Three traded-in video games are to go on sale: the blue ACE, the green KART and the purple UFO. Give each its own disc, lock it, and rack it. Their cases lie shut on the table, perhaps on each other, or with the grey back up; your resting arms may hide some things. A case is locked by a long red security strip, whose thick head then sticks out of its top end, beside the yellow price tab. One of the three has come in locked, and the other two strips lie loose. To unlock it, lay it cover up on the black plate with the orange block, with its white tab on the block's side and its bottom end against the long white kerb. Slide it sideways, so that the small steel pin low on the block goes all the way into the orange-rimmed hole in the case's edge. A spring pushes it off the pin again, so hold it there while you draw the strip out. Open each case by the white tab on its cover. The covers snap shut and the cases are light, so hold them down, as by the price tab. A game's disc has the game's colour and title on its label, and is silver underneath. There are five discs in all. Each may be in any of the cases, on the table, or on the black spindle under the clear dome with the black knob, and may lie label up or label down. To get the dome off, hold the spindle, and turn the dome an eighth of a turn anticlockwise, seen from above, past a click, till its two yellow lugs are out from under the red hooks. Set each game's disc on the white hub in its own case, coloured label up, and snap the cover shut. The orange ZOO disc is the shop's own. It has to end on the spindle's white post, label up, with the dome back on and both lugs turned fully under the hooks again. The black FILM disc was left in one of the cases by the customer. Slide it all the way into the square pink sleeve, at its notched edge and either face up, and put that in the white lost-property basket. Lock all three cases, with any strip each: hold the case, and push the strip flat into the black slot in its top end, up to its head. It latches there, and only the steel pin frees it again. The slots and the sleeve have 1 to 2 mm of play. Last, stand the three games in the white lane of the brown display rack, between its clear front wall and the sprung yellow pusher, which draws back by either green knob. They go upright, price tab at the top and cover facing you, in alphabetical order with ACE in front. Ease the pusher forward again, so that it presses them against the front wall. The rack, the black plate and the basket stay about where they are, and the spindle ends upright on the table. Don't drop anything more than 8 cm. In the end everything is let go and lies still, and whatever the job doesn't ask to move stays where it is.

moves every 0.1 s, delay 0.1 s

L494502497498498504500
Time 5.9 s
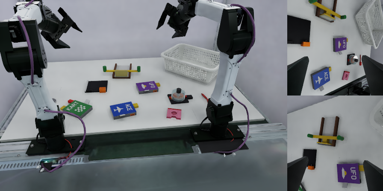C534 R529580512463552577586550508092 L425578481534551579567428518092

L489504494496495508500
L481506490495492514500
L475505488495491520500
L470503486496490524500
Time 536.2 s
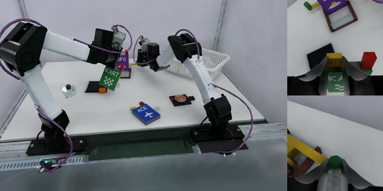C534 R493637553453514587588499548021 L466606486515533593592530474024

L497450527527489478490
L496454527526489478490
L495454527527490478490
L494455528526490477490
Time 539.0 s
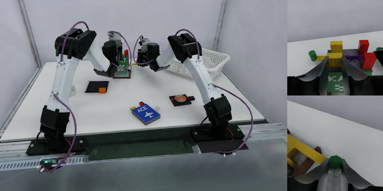C534 R493637553453514587588499548021 L465611531499489599600503502024

L501490509505502495490
L502491508504502496490
L502491507504502496490
L502491507503502496490
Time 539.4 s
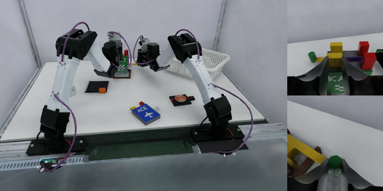C534 R493637553453514587588499548021 L465611531498487599600502502024

L502491507503502496490
L502491507503502496490
L501491506503502496490
L501491504503502497490
L501492502502501498490
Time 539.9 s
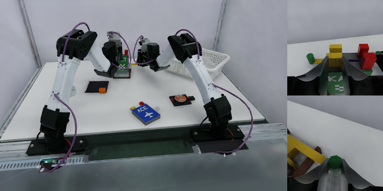C534 R493637553453514587588499548021 L465611532499487599600500501024

L501491501
L501491501
L501493500
L500494500
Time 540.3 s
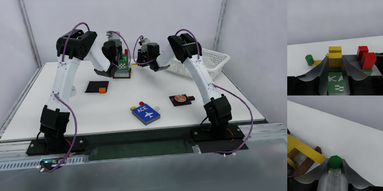C534 R493637553453514587588499548021 L465611533500486599600498500024

L500496499
L499496499
L499496499
L499496500
L499496499
L499496499
L499496499
L499496500
L499496499
L500496499
L499501500
L499504501500500501490
L499506501
L500509501499500501490
L500512502498500501490
L500515502
L500516502497500501490
L500516502497500501490
L500516502497500501490
L500516502497500501490
L500516502497500501490
L500516502497500501490
L500513502
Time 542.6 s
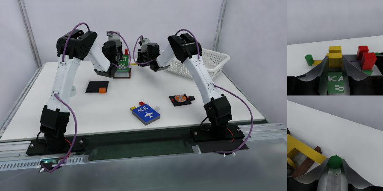C534 R493637553453514587588499548021 L465612533500486599600499500024

L500507501
hold
hold
hold
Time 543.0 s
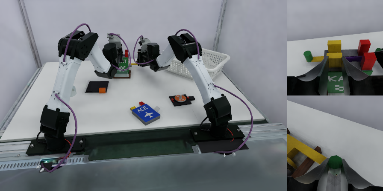C534 R493637553453514587588499548021 L465615534500488599600499500024

L499499501500500500523
L499499501500500501523
L500499500500500501521
L500502499
L501503498
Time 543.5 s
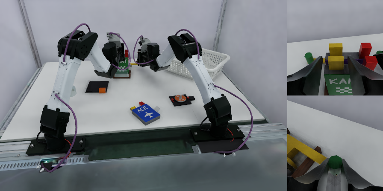C534 R493637553453514587588499548021 L465614534499487599600499500045

L501503498
L501503498
L501494498501500500500
L500486498502500499500
L500477490503500499500
L500468482503499499500
L499463469504499498500
L500461460506499497500
L507479459498502497500
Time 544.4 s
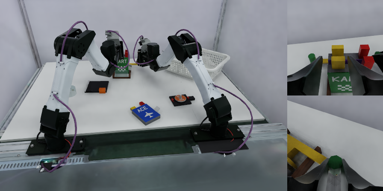C534 R493638553453514587588499548021 L464608530500486599600499500045

L511496462491505496500
L512506467485507494500
L512512468480508492500
L513516467477508491500
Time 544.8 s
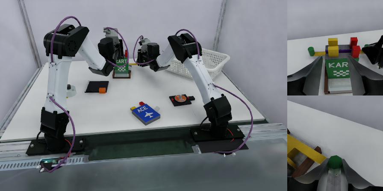C534 R493638553453514587588499548021 L466604519504491600600496496045

L515520465475509491500
L516525462474509491500
L516529461473508491500
L515532460472507491500
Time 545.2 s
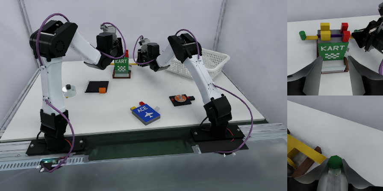C534 R493638553453514587588499548021 L468605511511509599599486491045

L515532459471506491500
L513532457471504492500
L513529456471503492500
L513526456471501492500
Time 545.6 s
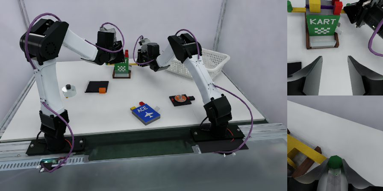C534 R493638553453514587588499548021 L471612501517531594597477490045

L513522457471500492500
L513519457471498492500
L513518455470496492500
L513520453469494493500
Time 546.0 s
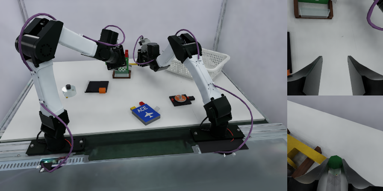C534 R493638553453514587588499548021 L475619490520553582595469497045

L512521452469493494500
L511522451468491496500
L509525451468490498500
L509528451467488500500
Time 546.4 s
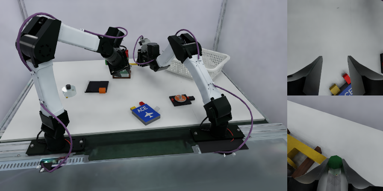C534 R493638553453514587588499548021 L480622478521571567592463510045

L508533450467487502500
L507534449467485504500
L506532449468484505500
L505530450469483507500
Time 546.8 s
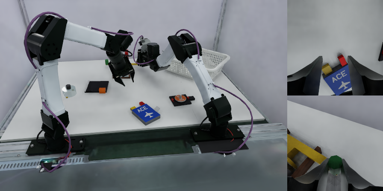C534 R493638553453514587588499548021 L484629467516587547590468529045

L504529452471483508500
L500523461477486508500
L499521465481488509500
L499517470484489509500
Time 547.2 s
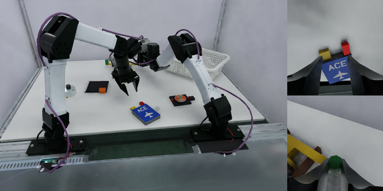C534 R493638553453514587588499548021 L487636456508596527587480546045

L501516473486491509500
L500516474487492508500
L496512479490494508500
L494510482491495507500
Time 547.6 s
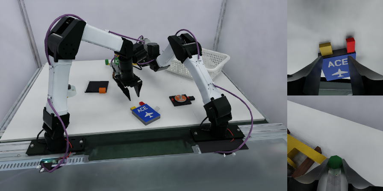C534 R493638553453514587588499548021 L489640451503598517584488553045

L495509484493496507500
L495511484493496507500
L496512483493497507500
L496512483493497507500
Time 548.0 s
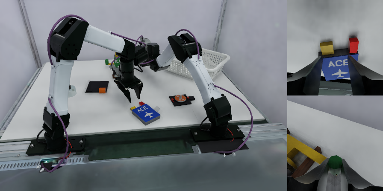C534 R493638553453514587588499548021 L490642449501599514582491557045

L495511485493497507500
L495508486494498507500
L494506488495498506500
L493504488495499506500
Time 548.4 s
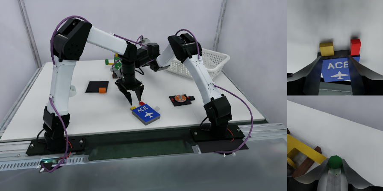C534 R493638553453514587588499548021 L491644448499599512581494558045

L492503488496499506500
L492503489496499506500
L492503489496499506500
L493503490496499505500
